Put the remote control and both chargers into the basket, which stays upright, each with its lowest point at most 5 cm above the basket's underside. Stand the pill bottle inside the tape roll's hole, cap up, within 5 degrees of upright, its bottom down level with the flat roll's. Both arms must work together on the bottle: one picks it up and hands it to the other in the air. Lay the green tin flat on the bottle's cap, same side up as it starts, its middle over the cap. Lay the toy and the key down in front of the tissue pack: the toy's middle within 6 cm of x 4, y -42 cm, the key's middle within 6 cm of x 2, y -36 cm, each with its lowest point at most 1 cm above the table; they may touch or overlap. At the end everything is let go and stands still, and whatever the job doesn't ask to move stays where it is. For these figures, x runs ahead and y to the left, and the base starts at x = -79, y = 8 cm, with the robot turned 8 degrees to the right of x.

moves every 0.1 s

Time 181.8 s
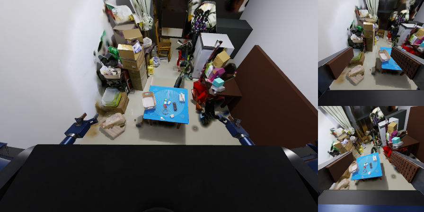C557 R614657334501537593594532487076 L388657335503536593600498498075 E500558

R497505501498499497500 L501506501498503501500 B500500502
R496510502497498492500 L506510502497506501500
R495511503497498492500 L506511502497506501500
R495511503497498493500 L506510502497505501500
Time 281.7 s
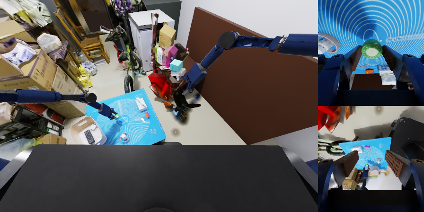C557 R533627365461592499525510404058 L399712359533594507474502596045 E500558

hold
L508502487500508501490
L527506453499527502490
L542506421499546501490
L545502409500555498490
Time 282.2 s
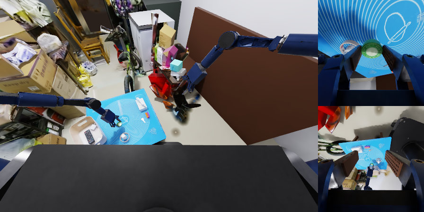C557 R533627365461592499525510404058 L411714335531595490525502597045 E500558

L536497420501549497490
L522496450501531498490
L509498481500512499490
L502499498
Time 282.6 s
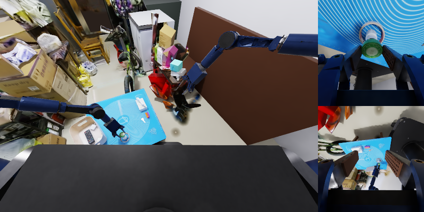C557 R533627365461592499525510404058 L420713316527594479560500580045 E500558

hold
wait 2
L500506499
L501512498
L502512497
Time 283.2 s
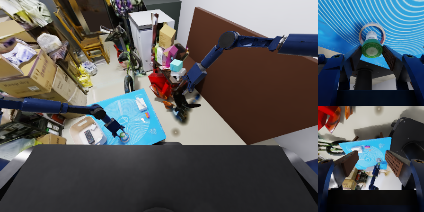C557 R533627365461592499525510404058 L419716316527594479560501580045 E500558

L502506498500500500516
L501502500500500500516
L500500500500500500514
L500500500500500500506
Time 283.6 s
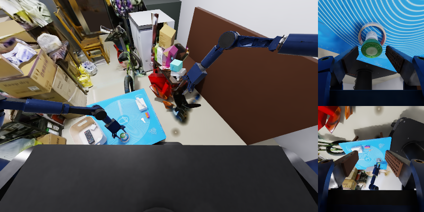C557 R533627365461592499525510404058 L419717316527594479560501580058 E500558

hold
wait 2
L500477500
L500454500
L499446503
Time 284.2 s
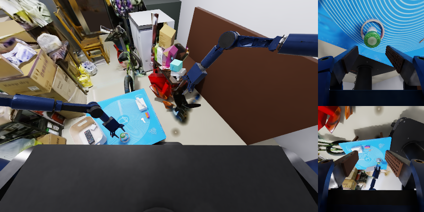C557 R533627365461592499525510404058 L420705315527594479560501580059 E500558

L498445503
L499469502
L499494502
hold
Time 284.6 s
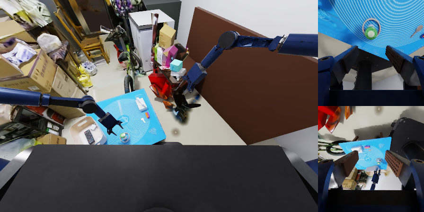C557 R533627365461592499525510404058 L420694316527594479560500580059 E500558

hold
hold
hold
hold
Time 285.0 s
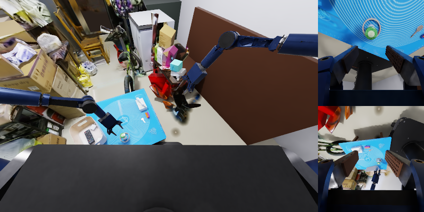C557 R533627365461592499525510404058 L420694316527594479560500580059 E500558

hold
hold
hold
hold
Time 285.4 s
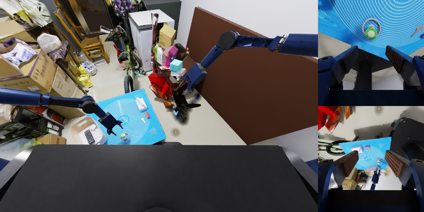C557 R533627365461592499525510404058 L420694316527594479560500580059 E500558

hold
hold
hold
hold
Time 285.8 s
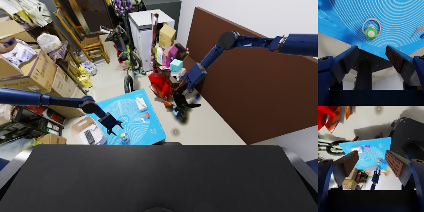C557 R533627365461592499525510404058 L420694316527594479560500580059 E500558

done
